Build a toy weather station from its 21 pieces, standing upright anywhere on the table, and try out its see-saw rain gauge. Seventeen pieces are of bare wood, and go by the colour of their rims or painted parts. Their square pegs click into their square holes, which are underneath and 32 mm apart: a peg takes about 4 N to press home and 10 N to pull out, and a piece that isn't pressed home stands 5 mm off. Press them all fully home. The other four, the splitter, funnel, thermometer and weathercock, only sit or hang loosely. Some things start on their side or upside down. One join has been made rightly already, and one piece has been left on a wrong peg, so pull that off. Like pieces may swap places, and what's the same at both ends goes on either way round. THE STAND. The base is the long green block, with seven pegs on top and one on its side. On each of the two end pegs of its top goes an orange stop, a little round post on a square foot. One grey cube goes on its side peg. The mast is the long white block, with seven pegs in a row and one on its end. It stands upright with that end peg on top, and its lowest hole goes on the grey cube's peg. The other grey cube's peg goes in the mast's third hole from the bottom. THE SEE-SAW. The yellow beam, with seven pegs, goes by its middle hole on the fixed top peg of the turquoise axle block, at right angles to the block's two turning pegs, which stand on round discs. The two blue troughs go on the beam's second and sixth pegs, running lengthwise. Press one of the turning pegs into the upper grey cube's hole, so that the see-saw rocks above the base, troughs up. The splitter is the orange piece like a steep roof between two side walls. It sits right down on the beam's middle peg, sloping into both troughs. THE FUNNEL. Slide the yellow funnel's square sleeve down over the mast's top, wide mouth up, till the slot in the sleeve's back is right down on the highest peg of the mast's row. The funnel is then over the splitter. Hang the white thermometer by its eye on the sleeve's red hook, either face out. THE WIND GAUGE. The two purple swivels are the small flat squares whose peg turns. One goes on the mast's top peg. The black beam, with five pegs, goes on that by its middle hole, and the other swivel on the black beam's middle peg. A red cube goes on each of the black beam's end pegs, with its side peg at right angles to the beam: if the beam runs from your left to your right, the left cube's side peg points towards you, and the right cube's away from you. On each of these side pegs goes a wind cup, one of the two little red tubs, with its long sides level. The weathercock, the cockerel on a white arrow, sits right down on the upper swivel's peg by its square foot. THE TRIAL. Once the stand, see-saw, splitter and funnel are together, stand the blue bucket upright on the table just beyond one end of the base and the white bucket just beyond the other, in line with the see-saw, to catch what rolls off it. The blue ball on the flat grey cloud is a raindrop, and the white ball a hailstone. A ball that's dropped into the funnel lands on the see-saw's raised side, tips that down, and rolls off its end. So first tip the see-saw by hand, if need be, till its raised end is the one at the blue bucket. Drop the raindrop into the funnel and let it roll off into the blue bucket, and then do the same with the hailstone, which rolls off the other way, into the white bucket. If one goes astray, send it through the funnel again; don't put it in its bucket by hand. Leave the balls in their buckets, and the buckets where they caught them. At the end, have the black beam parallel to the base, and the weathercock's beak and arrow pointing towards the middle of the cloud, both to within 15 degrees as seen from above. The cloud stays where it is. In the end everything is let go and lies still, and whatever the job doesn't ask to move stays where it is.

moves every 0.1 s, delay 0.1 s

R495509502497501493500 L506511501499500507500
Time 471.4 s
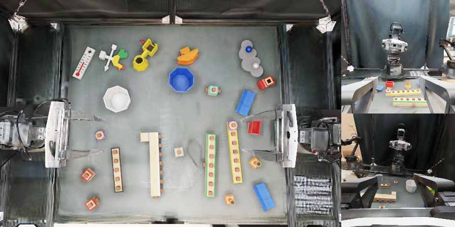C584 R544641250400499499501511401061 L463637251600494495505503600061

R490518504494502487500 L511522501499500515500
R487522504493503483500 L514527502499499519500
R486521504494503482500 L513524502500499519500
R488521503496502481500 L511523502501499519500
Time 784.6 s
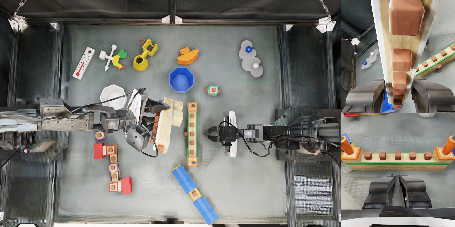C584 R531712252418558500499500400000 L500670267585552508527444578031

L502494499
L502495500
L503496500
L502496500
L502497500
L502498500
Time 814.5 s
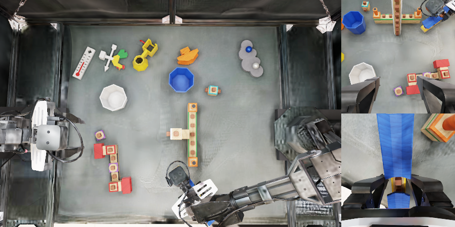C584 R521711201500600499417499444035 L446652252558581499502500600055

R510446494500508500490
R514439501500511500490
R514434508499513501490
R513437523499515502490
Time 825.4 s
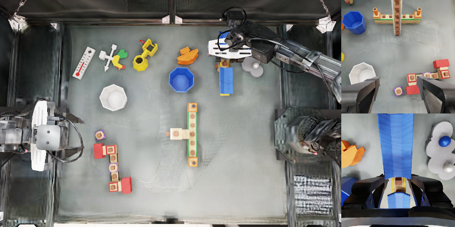C584 R550702317499600502400499503035 L446652252558581499502500600055

R500508501
R500508500
R500507499
R500504499
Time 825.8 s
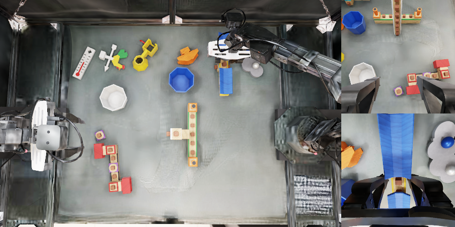C584 R550705317498600502400498503035 L446652252558581499502500600055

hold
hold
hold
hold
R499501500499500500522
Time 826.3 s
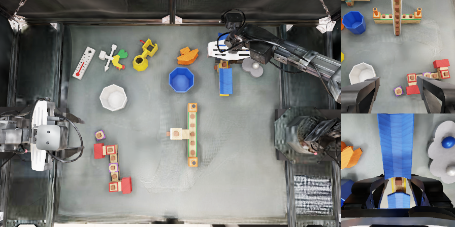C584 R550705317498600502400498503035 L446652252558581499502500600055

R499501499499500500522
R499500500500500500516
hold
hold
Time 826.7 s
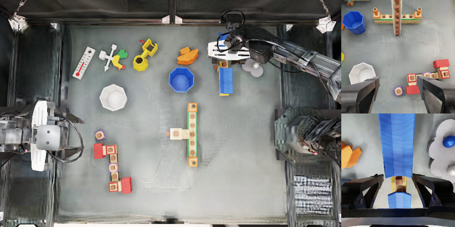C584 R550706316498600501400498503055 L446652252558581499502500600055

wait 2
R497487503501499502500
R494476506502500503500
R494467505503500503500
R496465503502500502500
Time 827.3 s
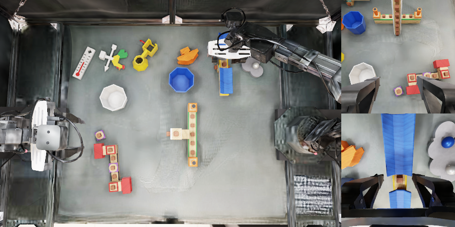C584 R550704317498600501400498503055 L446652252558581499502500600055

R500472498500500500500
R502480495499499499500
R502495495
R501507497499500499500
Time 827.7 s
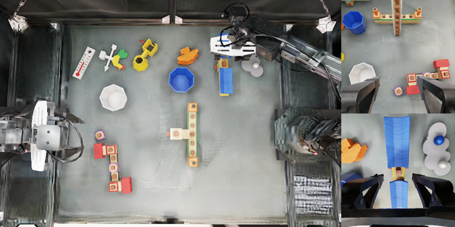C584 R550696316499600500400499503055 L446652252558581499502500600055

R500507497
R501505497
R501504497
R501504497
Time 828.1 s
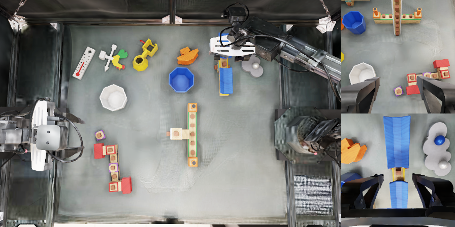C584 R550697316499600500400499503055 L446652252558581499502500600055

R500503497
R500503497
R501502498
hold
hold
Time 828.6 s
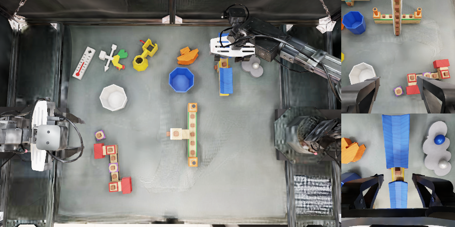C584 R551697316499600500400499503055 L446652252558581499502500600055

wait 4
R500508500
R499516501501499500500
R500524501
R500527501
R501523501
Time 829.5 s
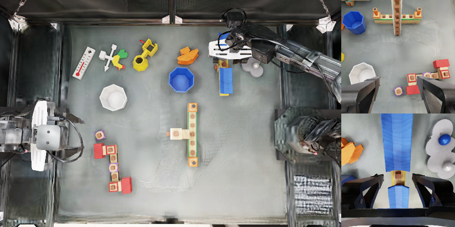C584 R550703315499600500400499502055 L446652252558581499502500600055

R501517501
R501509501500499500462
R500503501500499500462
R501501501500499500476
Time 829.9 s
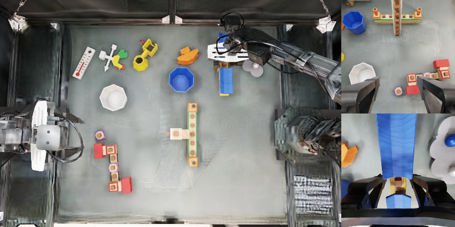C584 R550708316499600500400499502037 L446652252558581499502500600055

R501501500500499500487
R500500501500499500487
R501500501500499500487
hold
hold
